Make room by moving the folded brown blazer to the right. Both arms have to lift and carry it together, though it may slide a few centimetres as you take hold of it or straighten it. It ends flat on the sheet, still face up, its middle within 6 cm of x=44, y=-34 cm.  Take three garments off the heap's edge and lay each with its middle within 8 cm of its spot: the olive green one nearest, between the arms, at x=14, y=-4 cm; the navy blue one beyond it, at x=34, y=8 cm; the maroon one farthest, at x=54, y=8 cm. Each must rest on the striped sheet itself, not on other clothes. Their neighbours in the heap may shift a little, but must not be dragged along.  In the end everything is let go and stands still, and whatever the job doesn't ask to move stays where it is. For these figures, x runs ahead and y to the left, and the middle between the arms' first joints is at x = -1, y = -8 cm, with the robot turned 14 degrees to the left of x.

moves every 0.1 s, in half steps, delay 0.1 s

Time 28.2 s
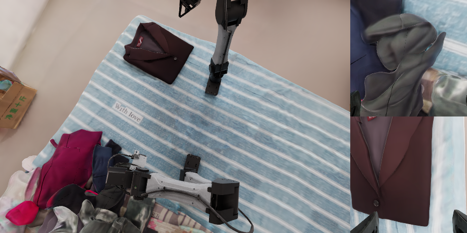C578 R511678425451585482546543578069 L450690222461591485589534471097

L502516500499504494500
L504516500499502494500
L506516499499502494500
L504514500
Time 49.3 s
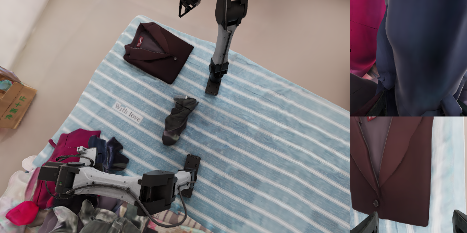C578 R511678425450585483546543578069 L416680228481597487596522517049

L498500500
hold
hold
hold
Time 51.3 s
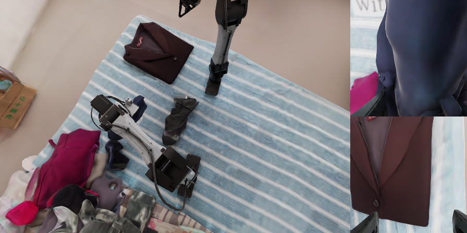C578 R511678425450585483546543578069 L440689283476597504583522450049

L506584515
L501574506498494502490
L496560500498496504490
L496554498
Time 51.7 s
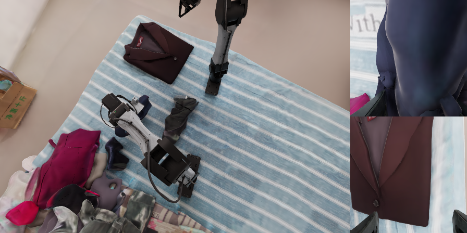C578 R511678425450585483546543578069 L442701287478597504584521450049

L497540494496498502540
L499528492496498502540
L503520490496498500540
L508522485492498499512
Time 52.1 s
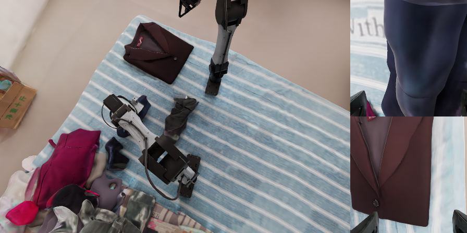C578 R511678425450585483546543578069 L440705289475597507584525451089

L514524480491498495507
L515524478489498495500
L513522478489498495500
L508514483492498497500
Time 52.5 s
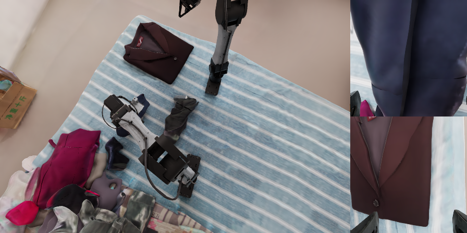C578 R511678425450585483546543578069 L441706288475597506584524451097

L505510491
L503508494
L503506496
L504504498
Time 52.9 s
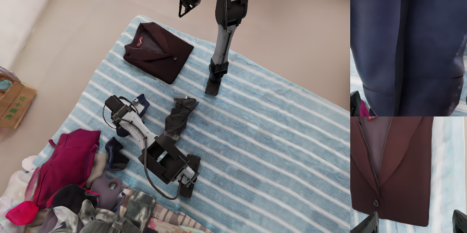C578 R511678425450585483546543578069 L441707287475597504584523452097

hold
hold
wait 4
L502488500
L504476500
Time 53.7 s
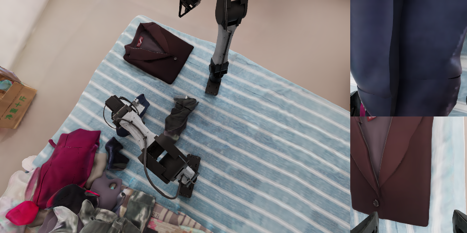C578 R511678425450585483546543578069 L442707287476597503584522451097

L512442499
L516406498
L500384496507498509500
L483374492510494515500
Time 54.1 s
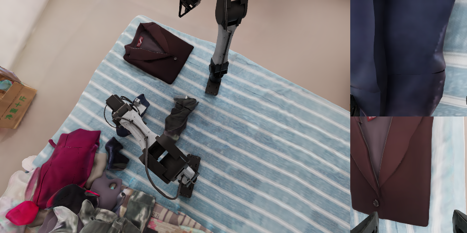C578 R511678425450585483546543578069 L445704286479598500585518450097

L455400479514478531500
L434430470513462543500
L400458456517448556500
L371472453520440566500
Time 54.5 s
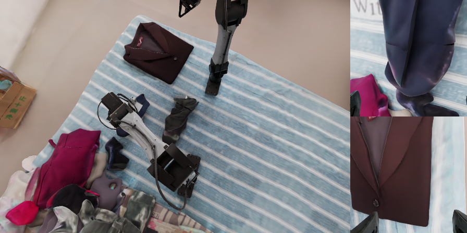C578 R511678425450585483546543578069 L441693283468595501586529459097

L349472454523436576494
L338464459528434581494
L343460467528438581495
L353466469525442576500
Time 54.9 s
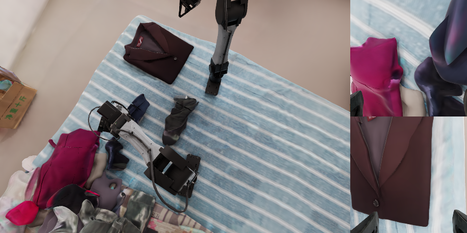C578 R511678425450585483546543578069 L423694275443582493582556486092

L386470475519454560500
L413466480518464550500
L442460489514478537500
L461462493511486527500
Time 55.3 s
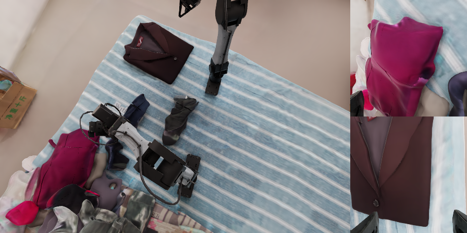C578 R511678425450585483546543578069 L409695272428567484568574505091

L471470495508490519500
L477476495506492515500
L481478494506494513500
L481480494505494511500
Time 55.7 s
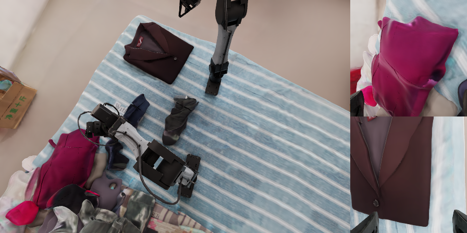C578 R511678425450585483546543578069 L407693271425564483563577509091

L485484496505496509500
L490488497503496506500
L494492499
L498496500
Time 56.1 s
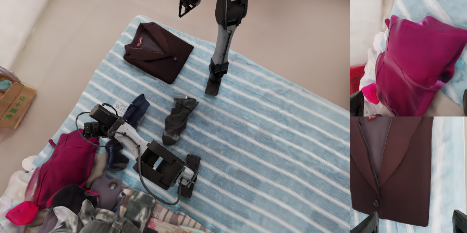C578 R511678425450585483546543578069 L405691271423561483560579511091

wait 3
L494510503
L488524503500496500500
L476554503500492500494
L464576502500488500494
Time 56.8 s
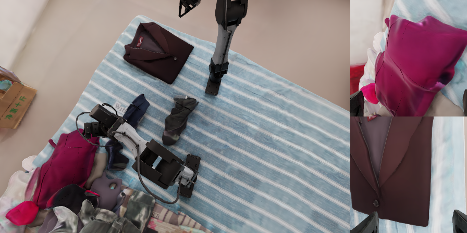C578 R511678425450585483546543578069 L404694271423561482560579512090

L460576501502490502492
L460562499505492505495
L460546499505496507492
L458538503505498509495
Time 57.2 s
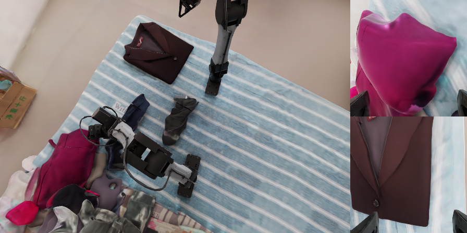C578 R511678425450585483546543578069 L401709269426563477562578513080

L454528502505500509493
L454518502503502508495
L454508500502504504493
L455510497
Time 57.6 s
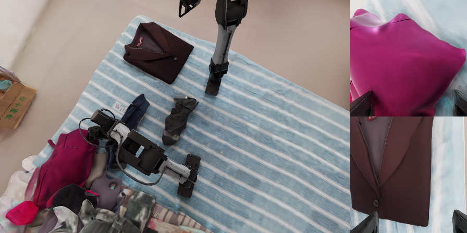C578 R511678425450585483546543578069 L395714268424560476558580516071

L466512498500506498490
L472514499500506498492
L480518500500506496489
L482522500500506496492
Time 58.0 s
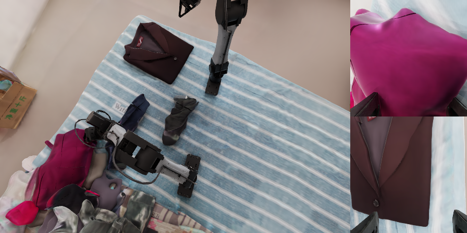C578 R511678425450585483546543578069 L390714268423559476556581517058

L486522498499506494460
L492526499497506492460
L500530496497506490464
L501532494497504488484
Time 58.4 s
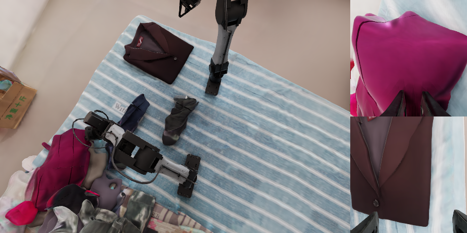C578 R511678425450585483546543578069 L387713268421557477554582518010

L503530494497504488500
L505530493495504489500
L505522495495504489500
L505514495495504489500
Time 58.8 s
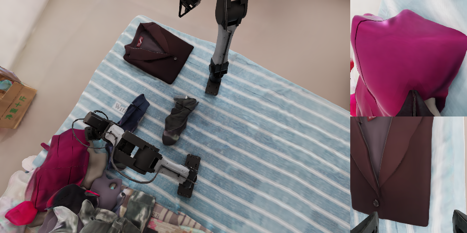C578 R511678425450585483546543578069 L386713268421557478554582518000

L510484497497504488500
L510458501497502490500
L513430508497502492500
L514400516
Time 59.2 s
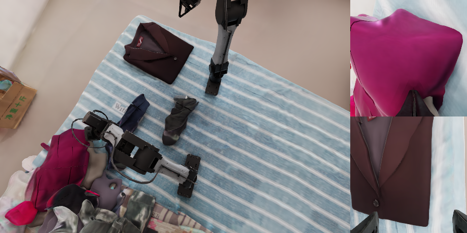C578 R511678425450585483546543578069 L387714268424561477559579515000

L511358541505510505500
L509330559507516511500
L515324575507522511500
L522334584505526507500
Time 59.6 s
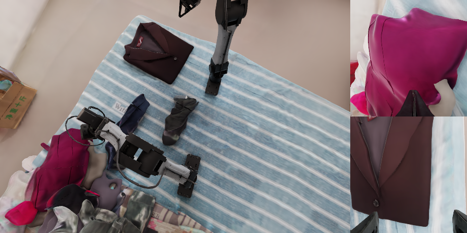C578 R511678425450585483546543578069 L388701270425562478561578513000

L525370570504524503500
L524402549502520502500
L519434526502512502500
L514450516502508502500
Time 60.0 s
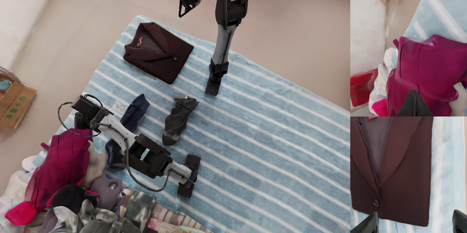C578 R511678425450585483546543578069 L390687280423562486561579508000

L510448513503506506500
L506444515505506507500
L504442518507506509500
L502440518507504511500
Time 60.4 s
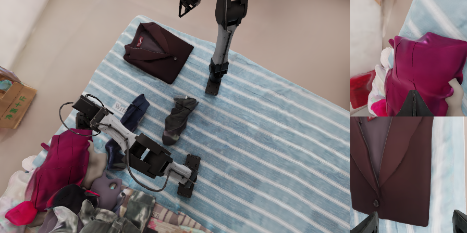C578 R511678425450585483546543578069 L392688280424564486564577505000

L500444514507504511500
L499454510507502509500
L501478508503502506500
L501500506
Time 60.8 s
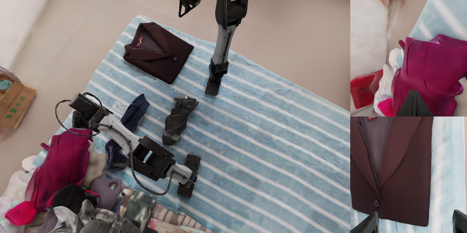C578 R511678425450585483546543578069 L391680281421561488560579507000

L500510504
L498512500
L498512500
L498512498
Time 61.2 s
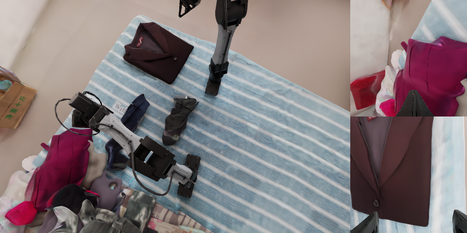C578 R511678425450585483546543578069 L391679282421560489560580507000

L500512498
L500514498
L500514498
L502514498
L502514498
L501526492498494496540
L503538488498490496540
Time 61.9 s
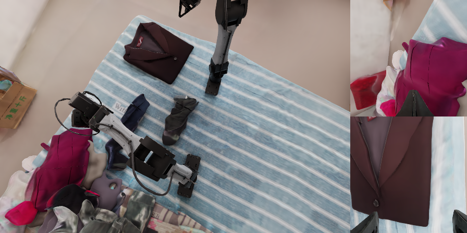C578 R511678425450585483546543578069 L391679282420560490559580508007

L502556480498482496540
L503566473500476498540
L503570471500472500533
L505568471500470502514
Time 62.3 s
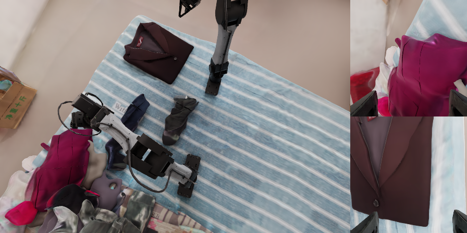C578 R511678425450585483546543578069 L391686280422561484560579510072

L501562474502470502500
L499560474502470504500
L491570475502478504500
L483578476500484504500
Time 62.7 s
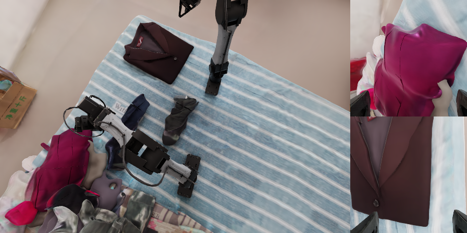C578 R511678425450585483546543578069 L391697277425562475559579517079

L479580478500490504495
L477578479500492504495
L479560478500492504500
L484542484500494504500
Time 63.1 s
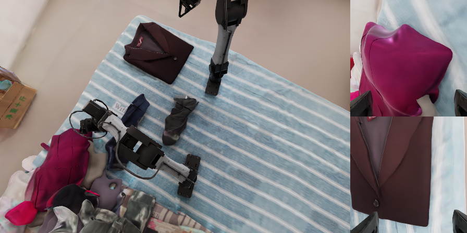C578 R511678425450585483546543578069 L389709276426562473559579518075

L489528489
L493524491
L497522488
L501520488
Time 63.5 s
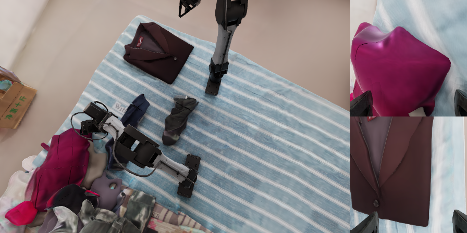C578 R511678425450585483546543578069 L387713276425560473557580520075

L502516486
L502512486
L502514486
L504514485
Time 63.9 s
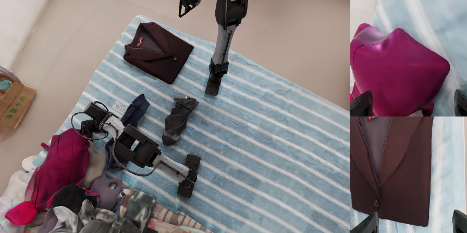C578 R511678425450585483546543578069 L387714276425560473556580520075

L502512486
L505512487
L505512487
L505512491
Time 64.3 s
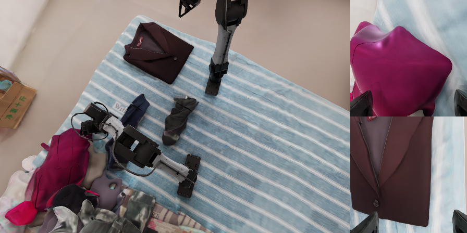C578 R511678425450585483546543578069 L387714275424559473556580521075

L505512493
L505512495
L505512495
L505512495
L505512495
L505512495
L505510495
L505510495
L505510495
L503510496
L504508498
L504508498
L504508498
L504508498
L502508498
L502508498
L502506498
L504506498
L502506498
L502508498
L493508495
L483510490
L472512487
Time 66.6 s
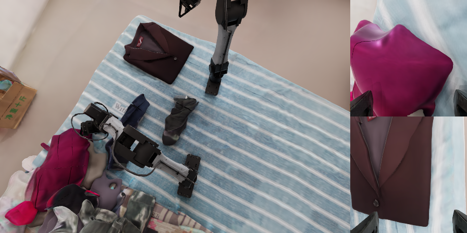C578 R511678425450585483546543578069 L387714275424559472555581520074

L462514482
L460518483502502498494
L462520488502504496494
L471522495501504494491
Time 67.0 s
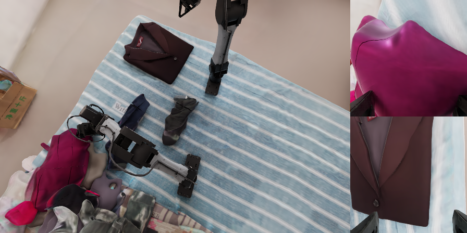C578 R511678425450585483546543578069 L382714271424557469554582521070

L476522499503504494494
L482524498503504494490
L483524496503506496492
L483524496505504495460
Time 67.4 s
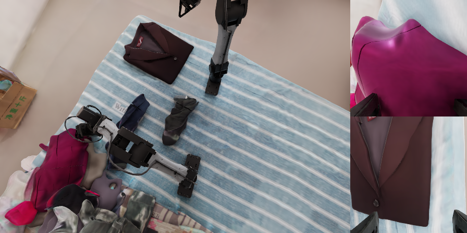C578 R511678425450585483546543578069 L379715271424557469554582520059

L483522496505504495460
L483516494505502495460
L487516493505502495460
L489514493507502495460
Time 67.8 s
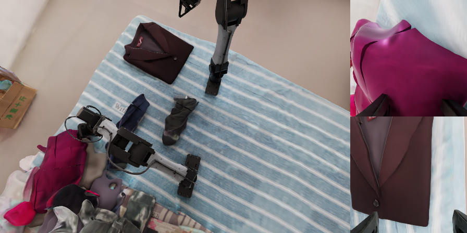C578 R511678425450585483546543578069 L377716271424557469554582519042

L489514493507502495490
L489514493507502495490
L489512493507502495490
L489512493507502495490
L489512493507502495490
L489512493507502495490
L489512493507502495490
L489512493507502495490
L489512493507502495490
L489512495507502495490
L489512493507502495490
L489512493507502495490
L491512493507502495490
L491512495507502495490
L491512493507502495490
L491512493507502495490
L494500499507502495490
L498488502507502495490
L505466511507502495490
L512444519507502495490
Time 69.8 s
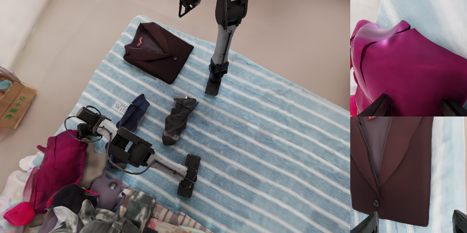C578 R511678425450585483546543578069 L377716271424557469554582518042

L522418530509504495490
L529394539510508497490
L535362556510514501490
L535330570513520507490
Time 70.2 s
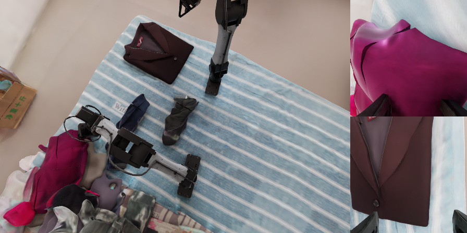C578 R511678425450585483546543578069 L381715270428562468561578515041

L532302583516524514490
L525282592519526522490
L513294587521524526490
L501310576522520530490
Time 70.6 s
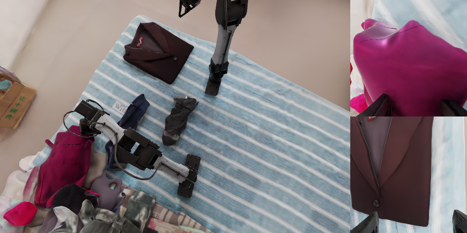C578 R511678425450585483546543578069 L389705275432568472569572508041

L486332564524514531490
L476340555524510535490
L470340554525508537490
L468340554527506539490
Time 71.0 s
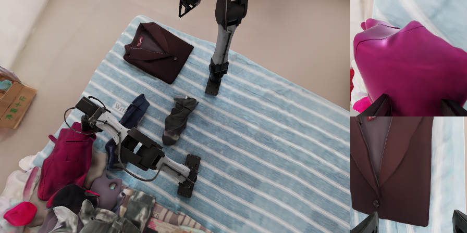C578 R511678425450585483546543578069 L392703277434571474572569504041

L468338554527506539490
L468338554527506541490
L470346550527506539490
L477370541522504534490
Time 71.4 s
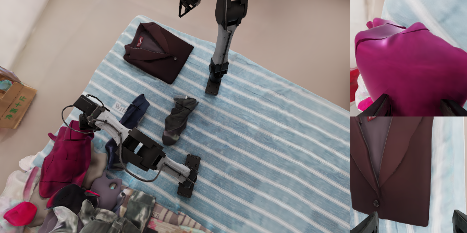C578 R511678425450585483546543578069 L391697280431569477570572505041

L479404527517502526490
L481442510512500519490
L486476500505498509490
L491496495
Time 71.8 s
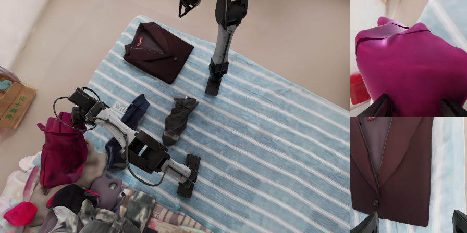C578 R511678425450585483546543578069 L388683285423562485561579510041

L495502495
L498502496
L498502498
L498504496
